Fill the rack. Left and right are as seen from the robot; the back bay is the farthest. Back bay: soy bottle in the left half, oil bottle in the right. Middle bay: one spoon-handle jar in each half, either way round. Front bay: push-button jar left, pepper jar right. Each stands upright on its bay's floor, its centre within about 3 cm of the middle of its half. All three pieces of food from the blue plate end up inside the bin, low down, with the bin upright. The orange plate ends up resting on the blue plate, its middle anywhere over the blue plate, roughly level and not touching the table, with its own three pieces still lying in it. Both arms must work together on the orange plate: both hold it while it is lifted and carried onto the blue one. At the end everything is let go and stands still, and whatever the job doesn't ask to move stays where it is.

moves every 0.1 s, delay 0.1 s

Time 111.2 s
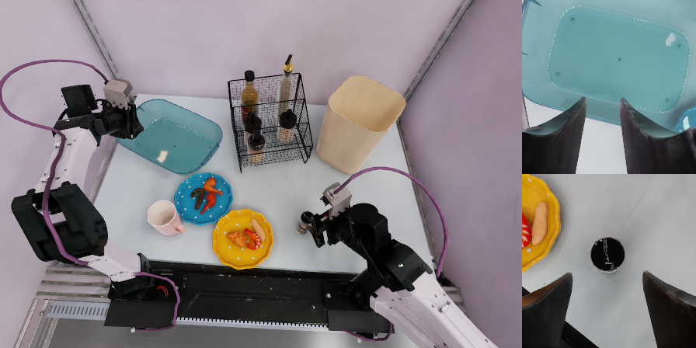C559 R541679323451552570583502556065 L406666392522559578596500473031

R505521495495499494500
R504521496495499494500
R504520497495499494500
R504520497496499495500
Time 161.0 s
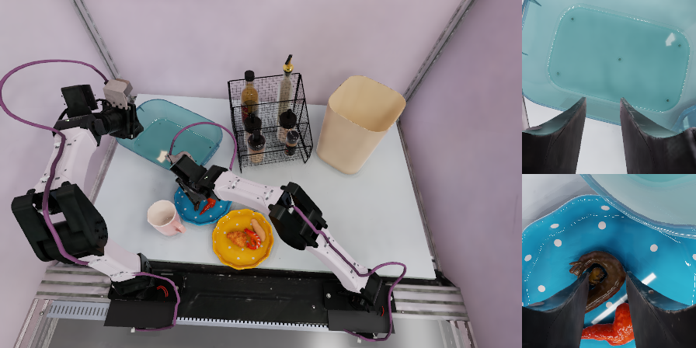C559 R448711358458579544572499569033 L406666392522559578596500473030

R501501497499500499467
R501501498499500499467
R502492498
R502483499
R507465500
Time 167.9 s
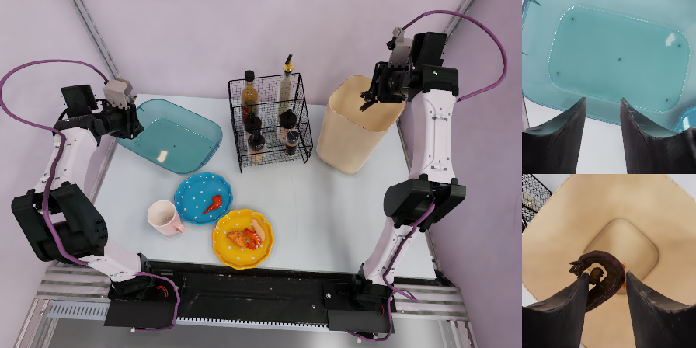C559 R583640404487564576599510508034 L406666392522559578596500473030

R504486506506501499490
R501492503503500499490
R500496501
hold
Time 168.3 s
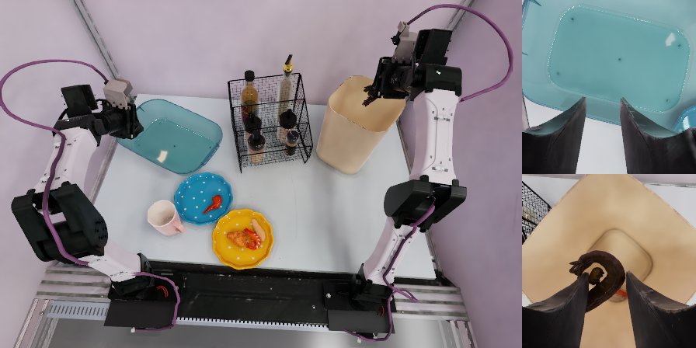C559 R584637406490560580599508507034 L406666392522559578596500473030

R499503499
R499506499
R499506499
R499506499
R499506499
R499506499
R499506499
R499506499
R499513502497500499490
R500520504496499498490
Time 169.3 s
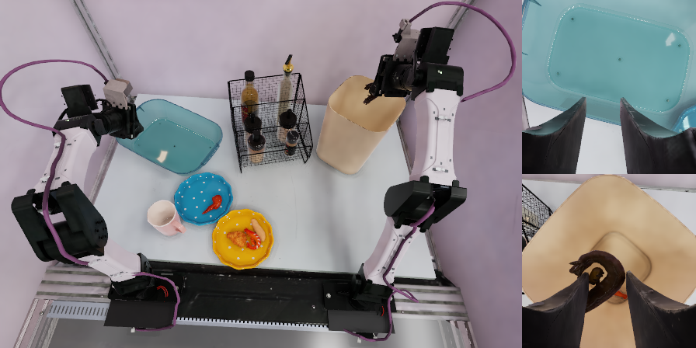C559 R584635406490559580599508507034 L406666392522559578596500473030

R500532508494499496490
R501539512493498495490
R501538515495498494490
R498539515494497494490
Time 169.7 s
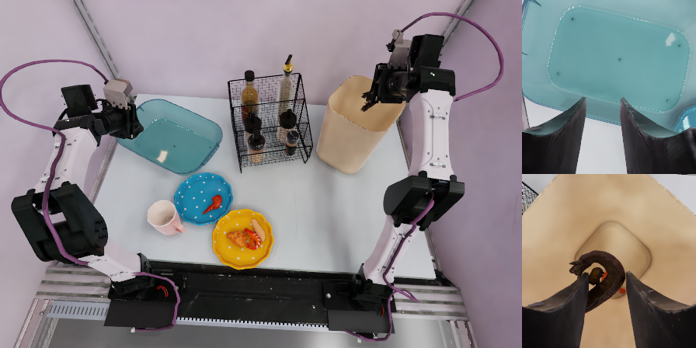C559 R586645407491566575600507506034 L406666392522559578596500473030

R496540513494497494490
R493537512495497494490
R493540509493498495490
R493541507492499496490
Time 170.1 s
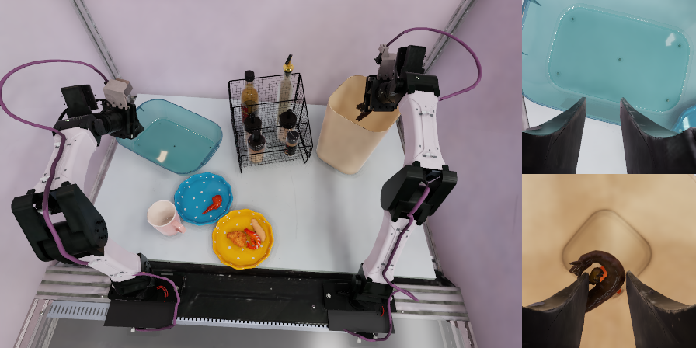C559 R586659410493573568600504507034 L406666392522559578596500473030

R495540506492499497490
R495543501491500498490
R495544497490501499490
R494542496490502500490
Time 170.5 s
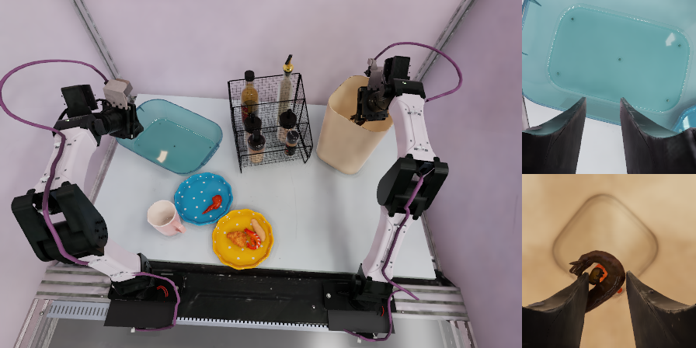C559 R586673410494580560600503506034 L406666392522559578596500473030

R494541494489504501490
R493542491488506502490
R493542488488506502490
R493538486488507502490
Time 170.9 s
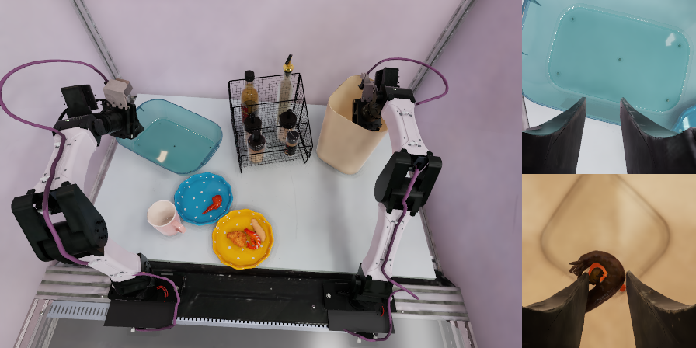C559 R586686408495587550600504502033 L406666392522559578596500473030

R493532486490507502490
R493525489492506502490
R493520489493505502490
R494516492495504501490
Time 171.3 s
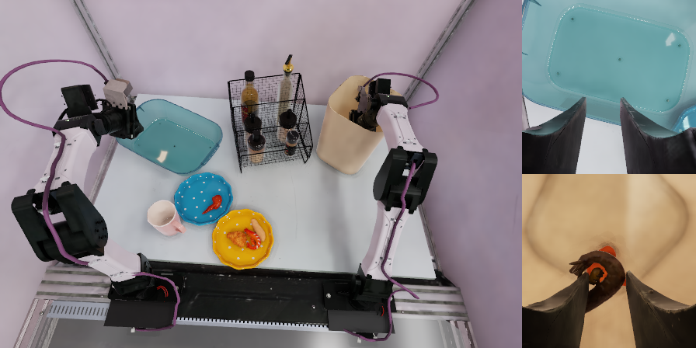C559 R585696404496591541600506496033 L406666392522559578596500473030

R494513493495504501490
R494512494496503501490
R494511495496503501490
R494511493496503501490
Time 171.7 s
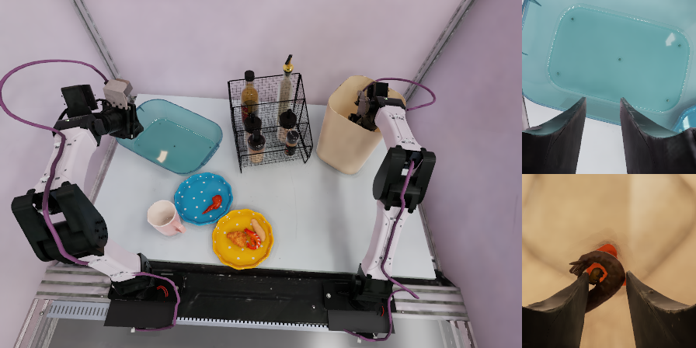C559 R585699402496593538599507493033 L406666392522559578596500473030

R494511493496503501490
R494512492496503501490
R495508495497502500490
R495506497
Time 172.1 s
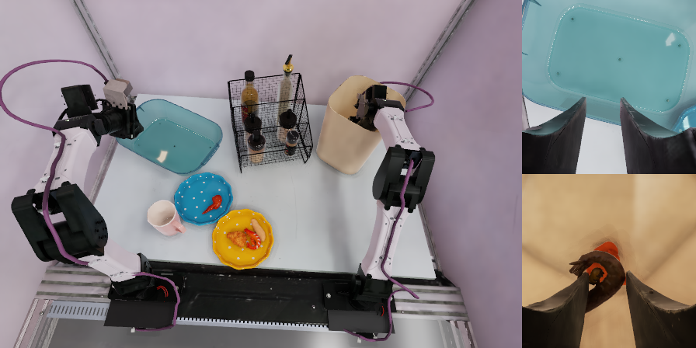C559 R585701401496594535599508490033 L406666392522559578596500473030

R495503498
R495502498
R495502498
R495502498
R495502498
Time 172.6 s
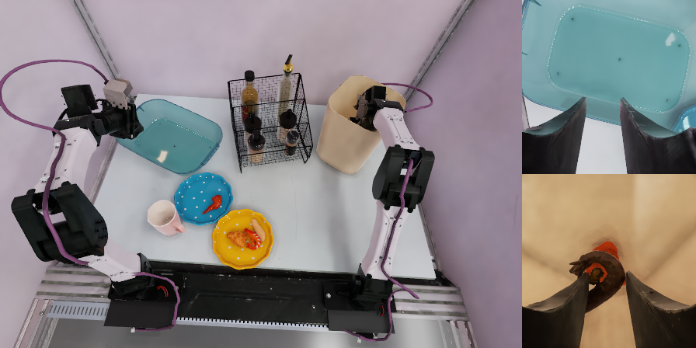C559 R585702401497594534599507489033 L406666392522559578596500473030

R496502498
R498502498
R500501498
hold
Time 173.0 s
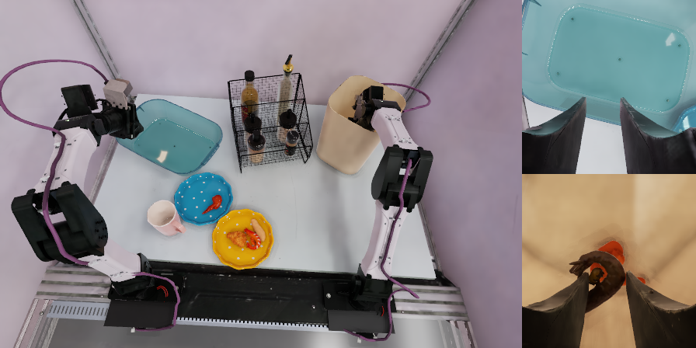C559 R583702400497594534599507489033 L406666392522559578596500473030

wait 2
R501500499499500500516
R501500499499500500516
R501500499499500500515
hold
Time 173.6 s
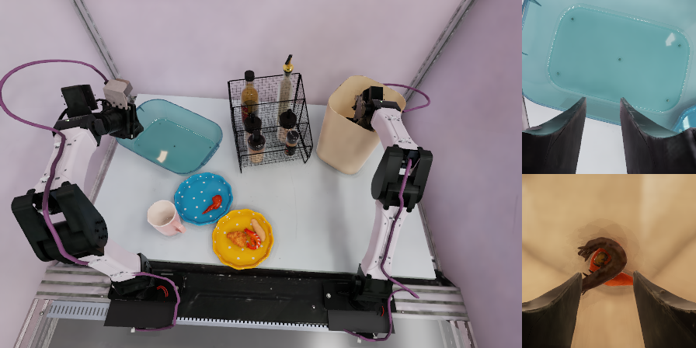C559 R583703400497594533599507489048 L406666392522559578596500473030

hold
R501497501
R501497502
R501490506504498500500
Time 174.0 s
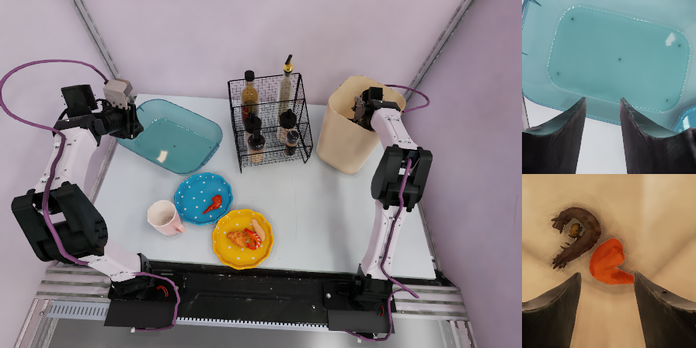C559 R583703399497595532599507489048 L406666392522559578596500473030

R501482511507497499500
R501461520513492498500
R501442529520489497500
R501422533525487496500
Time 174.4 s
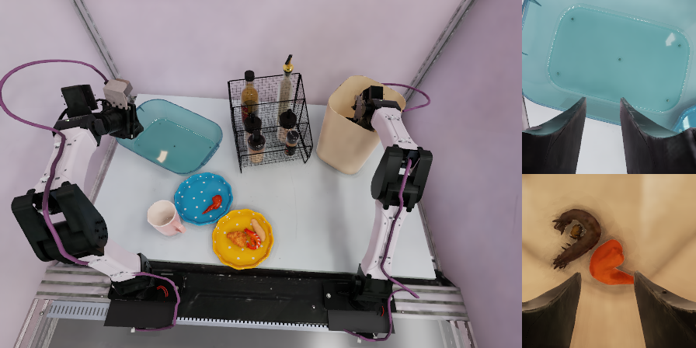C559 R583701401497594535599507491048 L406666392522559578596500473030

R501411530528486496500
R500422522523489497500
R499413517525490498500
R500407513526491499500
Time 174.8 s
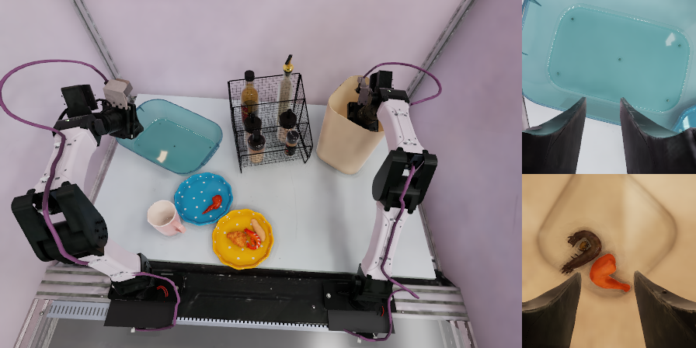C559 R585686409497587549600503501048 L406666392522559578596500473030

R500425509521493500500
R500415504522495501500
R501409499523496502500
R502424497519497502500
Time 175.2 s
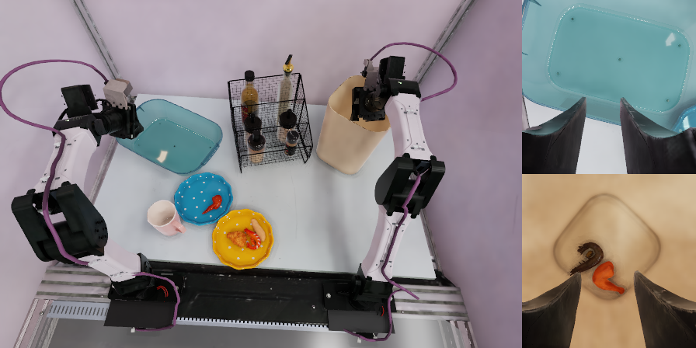C559 R584670411495579561600502506048 L406666392522559578596500473030

R498422489518498503500
R492422483516499504500
R479433477511498504500
R468440473507498503500
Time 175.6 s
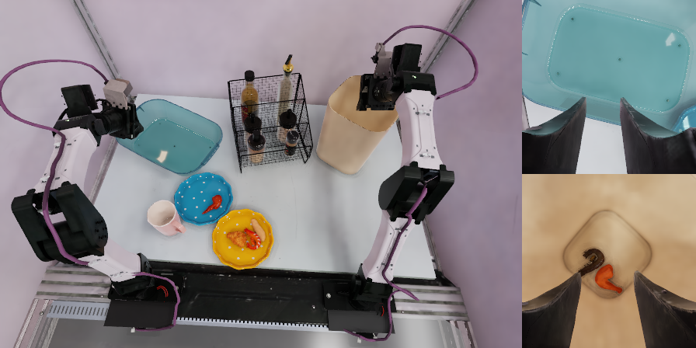C559 R584655409494571570600502506048 L406666392522559578596500473030

R460450470503498502500
R464462475502498501500
R464471474
R468478473501501501500
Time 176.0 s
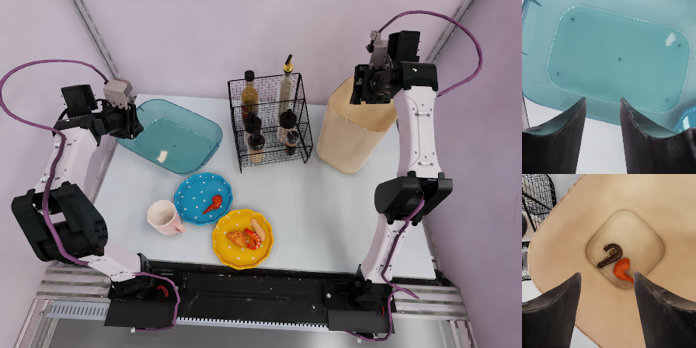C559 R573644404491570570599504509048 L406666392522559578596500473030

R466478470501502500500
R469476474
R468481475503501500500
R469487475503501501500
